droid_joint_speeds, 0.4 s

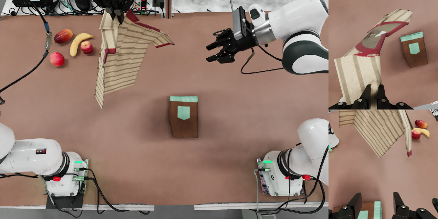R joints -74 61 116 -142 -35 145 -24, 381 -145 396, 5 75 -65, 100 -7 0, 50. L joints 3 8 -64 -57 9 62 -39, 331 152 629, 0 -1 -100, -27 -96 1, 12. Camera -94 19 1036, 36 2 -93, 0 -100 -2

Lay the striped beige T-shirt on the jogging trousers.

[0.66, -0.18, -0.40, 0.53, 0.03, 0.09, -0.03, 0.45, 0.00, 0.00, 0.00, 0.00, 0.00, 0.00, 0.00, 1.00]
